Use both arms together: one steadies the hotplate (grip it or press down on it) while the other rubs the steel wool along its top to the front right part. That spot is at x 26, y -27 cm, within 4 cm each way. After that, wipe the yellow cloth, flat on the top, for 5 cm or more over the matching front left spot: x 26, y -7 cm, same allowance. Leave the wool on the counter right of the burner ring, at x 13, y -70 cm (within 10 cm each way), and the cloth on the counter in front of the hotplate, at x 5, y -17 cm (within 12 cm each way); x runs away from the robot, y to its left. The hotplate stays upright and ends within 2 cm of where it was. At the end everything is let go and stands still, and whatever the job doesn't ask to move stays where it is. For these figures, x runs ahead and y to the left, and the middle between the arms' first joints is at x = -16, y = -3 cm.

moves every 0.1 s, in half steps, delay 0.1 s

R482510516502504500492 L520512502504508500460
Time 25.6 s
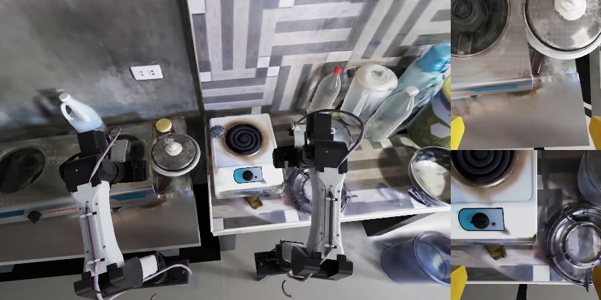C558 R551673344494588547600502508094 L417676336498589545600499505094

R463520533504508498492 L540522504508516501460
R450530546504512498500 L558530503512524499460
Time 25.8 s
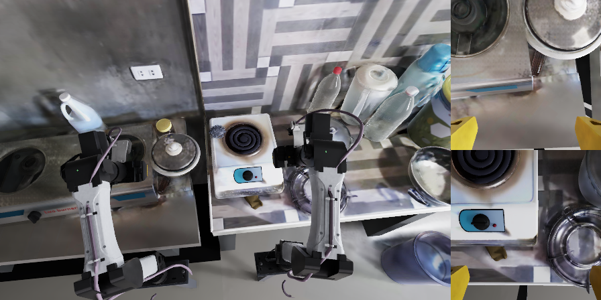C558 R549674345494587548600502509088 L418678336499589545600500503064

R447534547502518500500 L566528500516528499460
R453534548502522500500 L568526498516528497460
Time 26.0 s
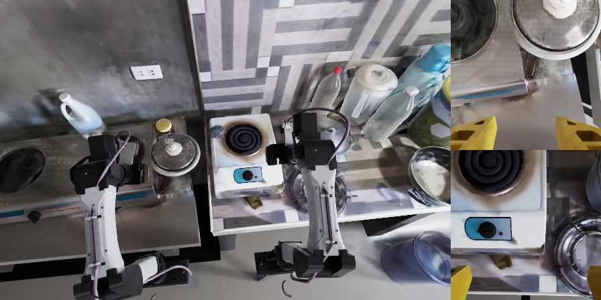C558 R544676349494586550600502509087 L423681337501588548600500497034

R453536548504524498500 L570528498514528497476
R451534550504526498500 L572530501514530497495
